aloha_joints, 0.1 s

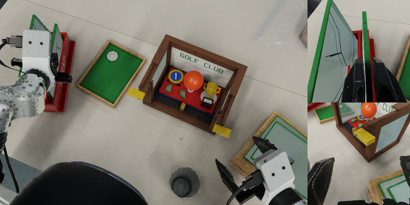R joints -13 -46 -10 -26 31 41 51, 278 -123 112, 49 76 -42, 84 -54 0, 83. L joints -15 48 24 -27 -83 66 59, 295 322 98, 73 40 -56, 42 -90 -10, 11. Camera 99 -34 681, 32 17 -93, 46 -89 0
[-0.254, 0.839, 0.418, -0.465, -1.446, 1.146, 1.037, 0.13, -0.223, -0.807, -0.170, -0.448, 0.548, 0.715, 0.887, 1.00]

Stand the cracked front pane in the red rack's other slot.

[-0.279, 0.874, 0.493, -0.507, -1.690, 1.204, 1.230, 0.34, -0.223, -0.807, -0.170, -0.448, 0.548, 0.715, 0.887, 1.00]
